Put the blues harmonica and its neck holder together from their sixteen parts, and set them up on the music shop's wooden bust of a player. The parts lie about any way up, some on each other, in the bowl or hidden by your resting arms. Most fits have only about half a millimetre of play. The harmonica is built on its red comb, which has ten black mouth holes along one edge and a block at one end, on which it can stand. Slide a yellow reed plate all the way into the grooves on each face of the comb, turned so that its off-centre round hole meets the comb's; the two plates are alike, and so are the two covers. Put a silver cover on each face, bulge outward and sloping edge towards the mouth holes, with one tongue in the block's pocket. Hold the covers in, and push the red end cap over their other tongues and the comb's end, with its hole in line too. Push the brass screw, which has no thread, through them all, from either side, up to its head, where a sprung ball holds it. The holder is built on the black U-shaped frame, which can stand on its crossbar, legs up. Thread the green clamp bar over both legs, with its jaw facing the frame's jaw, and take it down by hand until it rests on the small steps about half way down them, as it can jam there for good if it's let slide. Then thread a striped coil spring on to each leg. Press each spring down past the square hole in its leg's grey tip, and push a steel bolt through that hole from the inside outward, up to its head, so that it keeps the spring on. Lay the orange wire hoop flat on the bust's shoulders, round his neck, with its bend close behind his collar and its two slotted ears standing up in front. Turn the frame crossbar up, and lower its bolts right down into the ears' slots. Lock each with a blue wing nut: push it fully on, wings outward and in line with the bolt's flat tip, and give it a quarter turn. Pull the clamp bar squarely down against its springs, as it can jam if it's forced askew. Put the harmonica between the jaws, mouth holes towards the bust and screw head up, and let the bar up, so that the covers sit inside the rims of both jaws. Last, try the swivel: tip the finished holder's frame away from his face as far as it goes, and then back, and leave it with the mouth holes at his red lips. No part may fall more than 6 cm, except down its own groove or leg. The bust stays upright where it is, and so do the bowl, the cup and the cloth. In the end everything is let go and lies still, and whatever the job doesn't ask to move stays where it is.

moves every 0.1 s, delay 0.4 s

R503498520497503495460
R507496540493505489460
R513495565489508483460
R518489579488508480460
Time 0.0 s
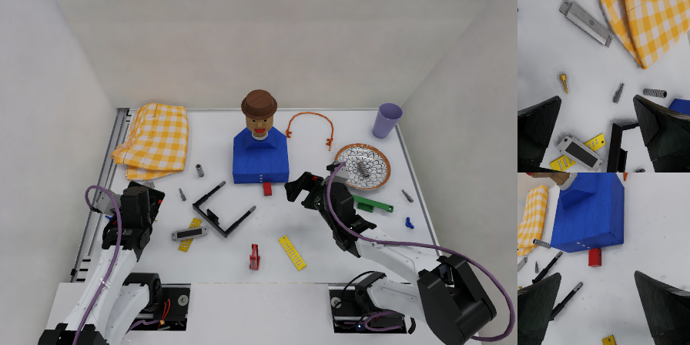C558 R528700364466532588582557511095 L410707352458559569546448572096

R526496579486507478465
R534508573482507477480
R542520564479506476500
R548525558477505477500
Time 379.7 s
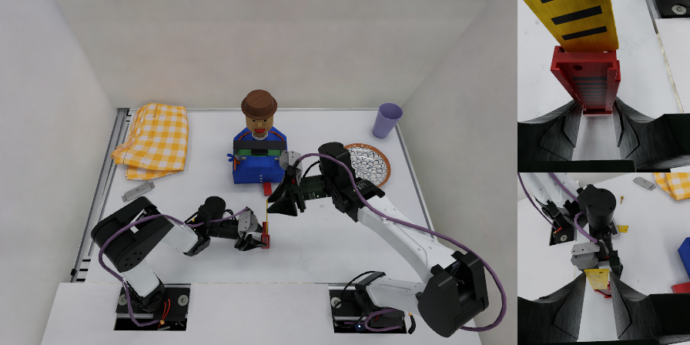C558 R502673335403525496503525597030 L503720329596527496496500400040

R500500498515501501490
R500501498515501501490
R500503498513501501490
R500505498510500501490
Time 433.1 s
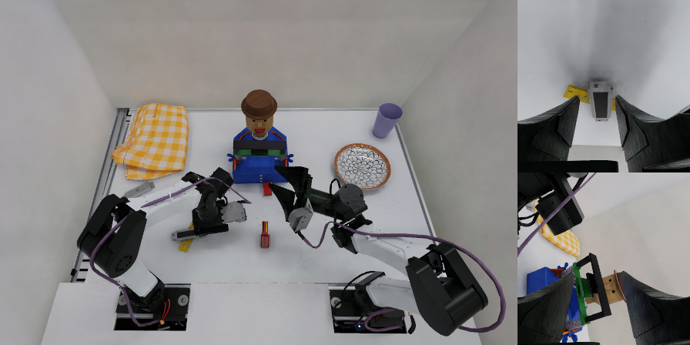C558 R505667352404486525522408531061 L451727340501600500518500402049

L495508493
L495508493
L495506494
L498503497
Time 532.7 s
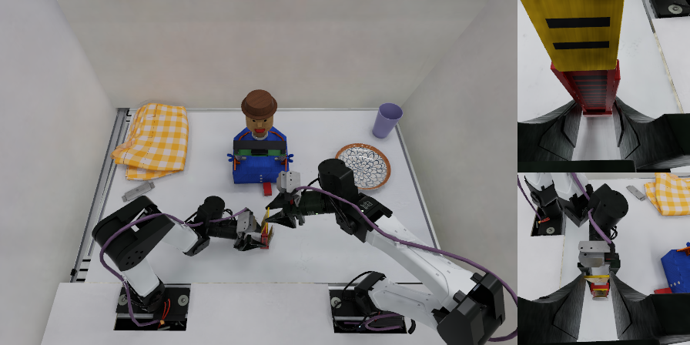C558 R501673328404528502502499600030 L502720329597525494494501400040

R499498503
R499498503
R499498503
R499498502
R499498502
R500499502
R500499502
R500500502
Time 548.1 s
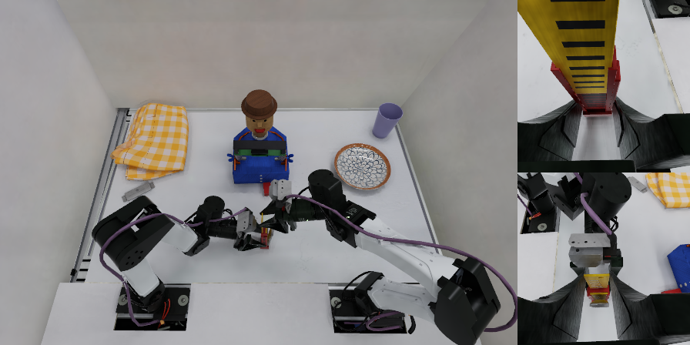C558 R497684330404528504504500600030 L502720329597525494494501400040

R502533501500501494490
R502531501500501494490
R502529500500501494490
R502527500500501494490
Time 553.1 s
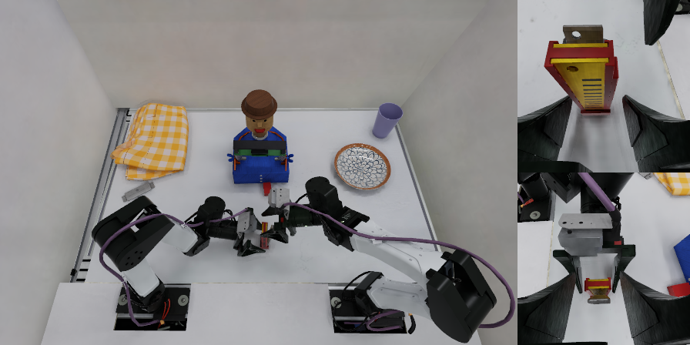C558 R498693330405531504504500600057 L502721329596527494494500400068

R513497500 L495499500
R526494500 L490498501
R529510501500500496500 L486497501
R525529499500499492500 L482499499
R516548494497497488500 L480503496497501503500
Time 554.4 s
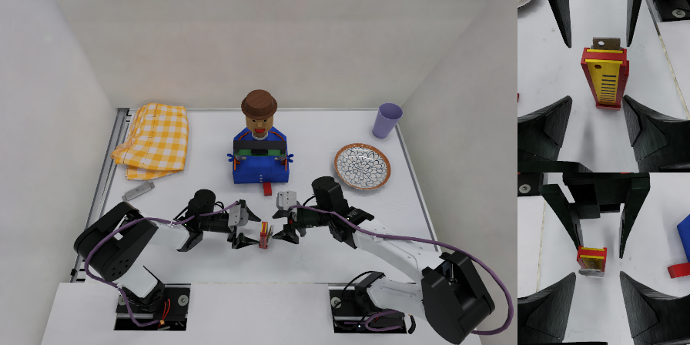C558 R506701331408539503503500600057 L497715333597524498496505400068

R504509499 L491503509496498504500
R503505500 L489504511496497504500
R502504500 L489504512496497505500
R502503500 L488504511495497505500
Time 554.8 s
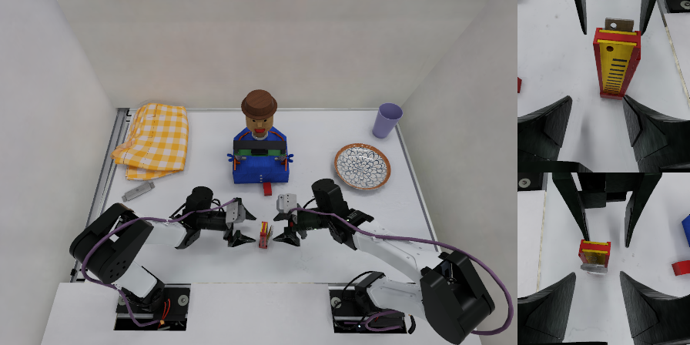C558 R507704330409540503503500600057 L494717336596528500499502400068

R501502500 L487503512495496505500
L484503514495495506500
L481503516495494506500
L475503522494492508500
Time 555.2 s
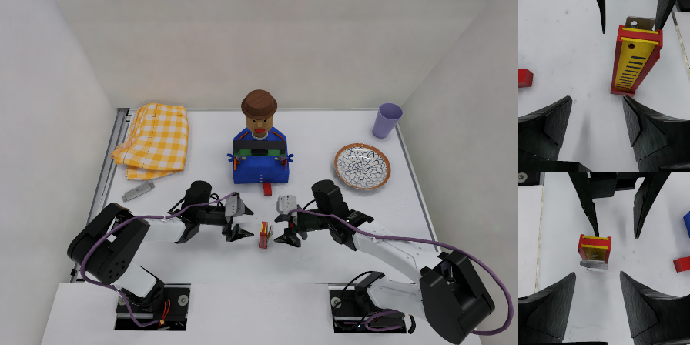C558 R507705330409542503504500600057 L492716340595530503503502400068

L469503527492490510500
L457504535490485514500
L447506540489481517500
L433512542487476524500
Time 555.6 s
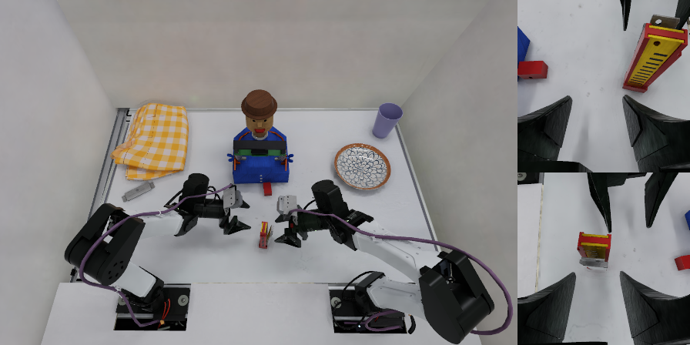C558 R508706330410543503504501600057 L489714346594534508508501400068

L423518541485473529500
L413522533483473534500
L406528524480473538500
L399531508475476541500
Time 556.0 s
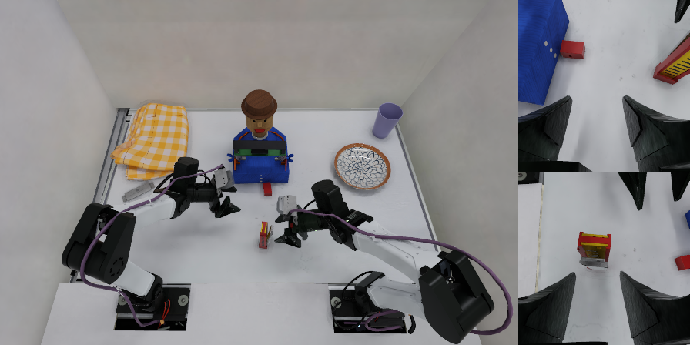C558 R508706330410543503504501600057 L478711361588542522524500403068

L396529497473478543500
L393524486471484543500
L392520479469489543500
L392521472465495542500
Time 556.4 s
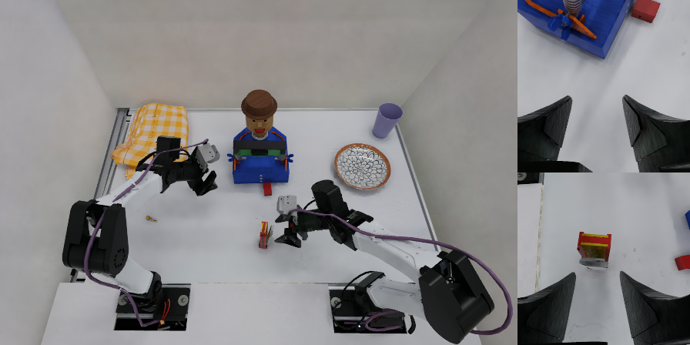C558 R508706330410543503504501600057 L455709379564565541550506413068

L393521468461500540500
L397523462457505536500
L401523457455507531500
L423526456461507523500
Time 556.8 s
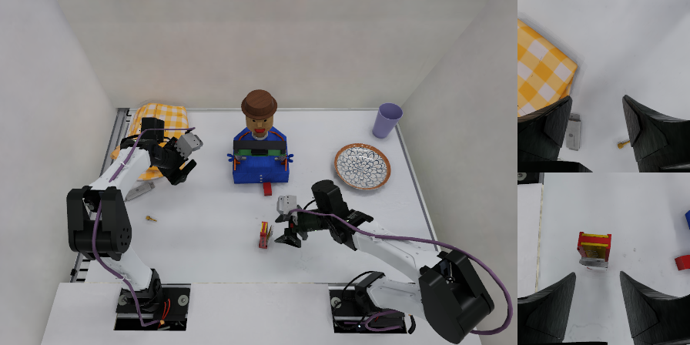C558 R508706330410543503504501600057 L426710385526589538562515423068

L444528458467507515500
L470520464476506509500
L485512473482505504500
L494507480487503502500
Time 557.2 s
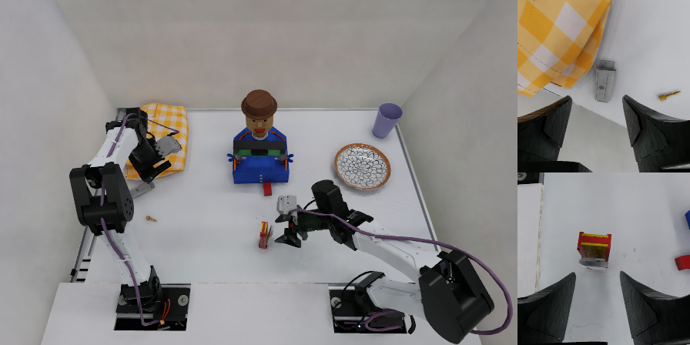C558 R508706330410543503504501600057 L396715384494599512558513419068

L496506482489502501500
L498506483490501501500
L498507483490501501500
L499507484490500500500
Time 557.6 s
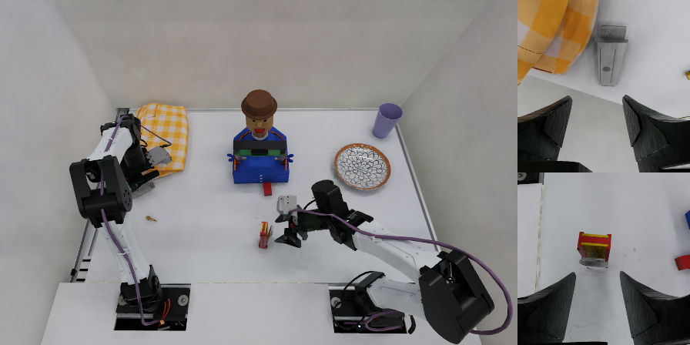C558 R508706330410543503504501600057 L386719379484599498553507416068

L499506487492500500500
L500503491495500500500
L500499496
L500498499
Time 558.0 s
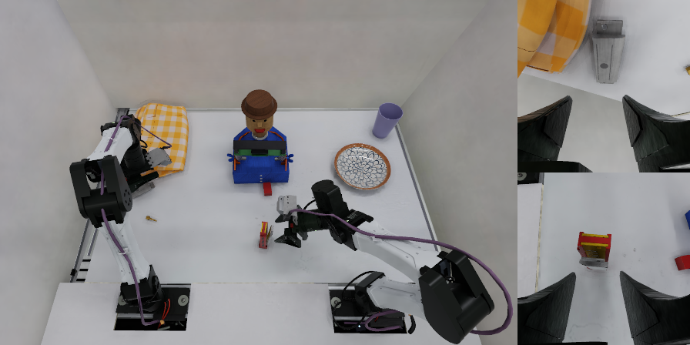C558 R508706330410543503504501600057 L386720377483598494552504415068

L500498501
hold
hold
hold
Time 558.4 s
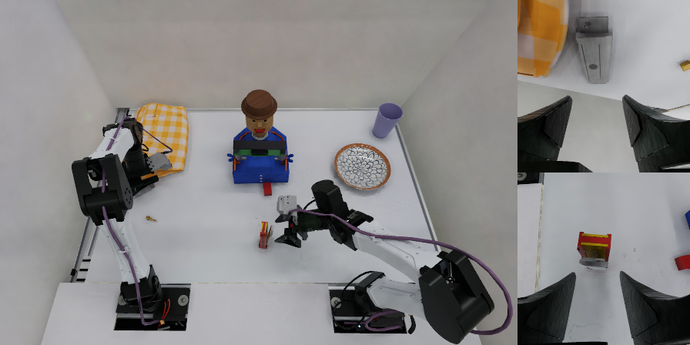C558 R508706330410543503504501600057 L386721374483598488552499415068

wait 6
R495500496500506501507 L502501501501500500486
R491501493500512501507 L505503502500501500486
R493502494500512500505 L503506502500501500490
R497501498501510500500 L501509500
R499501507501508500500 L500512500
R499505507501506500500 L500514499
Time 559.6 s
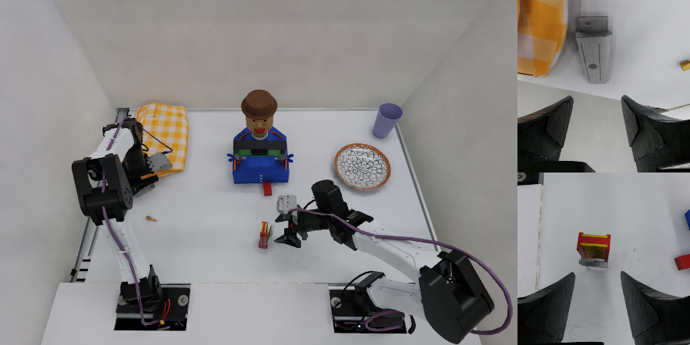C558 R507706329410542504505502600061 L385721374483598488552499415060

R498506505501505499500 L500516497
R497508503500504499500 L500518496
R496509501500503499500 L500519496
R495509501 L501520496
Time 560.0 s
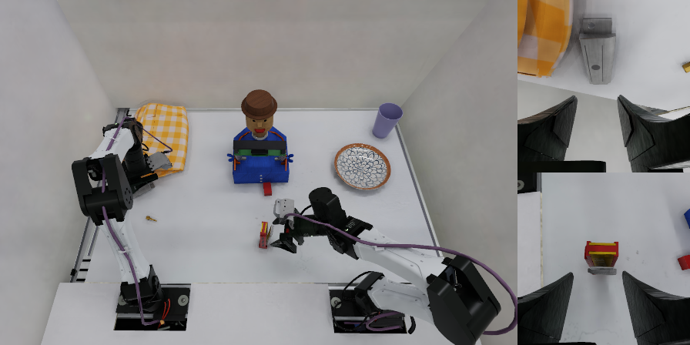C558 R505705328410542510511501599063 L385722375483598490552500415055

R495509501 L501521496
R496508502 L500522495
R496508502 L500523495497500499500
R496508502 L500524494497500499500
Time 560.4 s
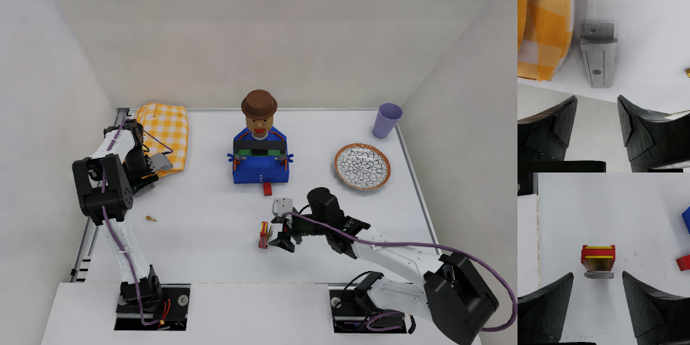C558 R504706329410542511513502599063 L385723376482598491552501414055

R495507501 L501522494496500499500
R495507501 L501520494496500499500
R495506502 L501518494496500499500
R495506502 L501517494496500499500
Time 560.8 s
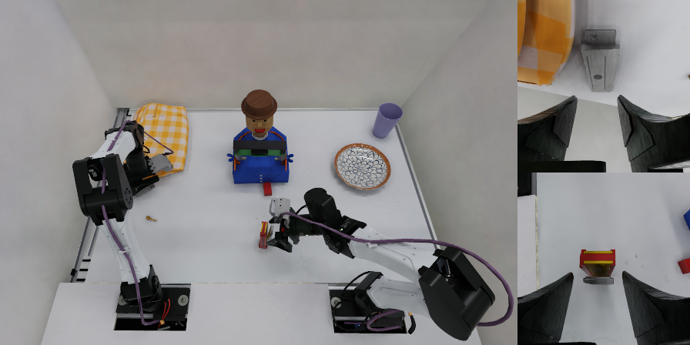C558 R502707329410542511513502599063 L385725376482598492552502414055

R495506502501503499500 L501517493496500499500
R495505502 L501517493496500499500
R495504503 L501515493496500499500
R494504504501503500500 L500509496
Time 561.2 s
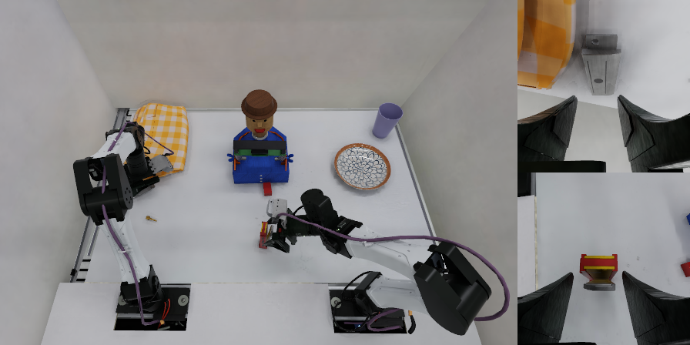C558 R501708329410542510512502599063 L385726376482598492551503414055

R495502504502503500500 L500503499
R496500503502502501500
R498498503502502501500
R498498503502502501500
